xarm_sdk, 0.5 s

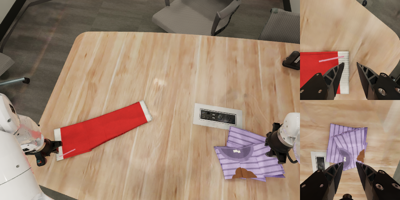R 419 -444 191, 0 0 -100, -100 -9 0, 34. L 250 439 36, 0 0 -100, -47 88 0, 33. Camera 90 -53 1054, 45 10 -89, 21 -98 0
right.set_servo_cartesian([418.8, -444.3, 190.5, -180.0, 0.0, -84.9])
right.set_gripper_position(356)
left.set_servo_cartesian([249.9, 439.5, 35.9, -180.0, -0.1, -151.9])
left.set_gripper_position(340)

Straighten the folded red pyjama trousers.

right.set_servo_cartesian([418.7, -444.1, 190.5, -179.9, -0.1, -85.0])
right.set_gripper_position(353)
left.set_servo_cartesian([289.8, 402.8, 133.5, -180.0, 0.2, -152.0])
left.set_gripper_position(354)
